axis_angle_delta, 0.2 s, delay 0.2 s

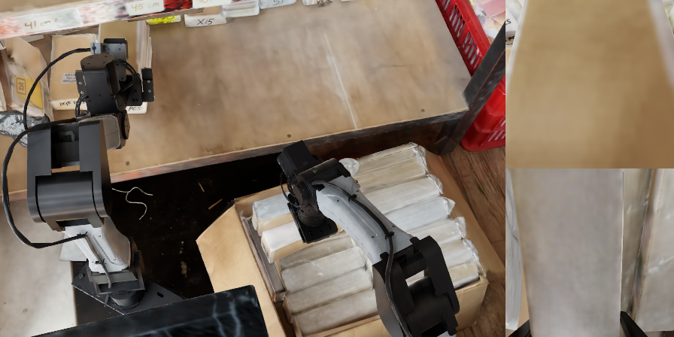R 288 87 184, 4 3 -100, -66 -75 -5, 38. L 357 561 318, 72 47 -50, 52 -85 -5, 98. Camera -119 -2 1261, 39 21 -90, 47 -88 0

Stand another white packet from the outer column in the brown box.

right position: 0.2 0.1 -0.4; rotation: 0.82 -0.57 0.00 0.9; gripper: 5.3
left position: 0.4 0.0 2.4; rotation: -0.30 -0.96 0.00 3.4; gripper: 7.0
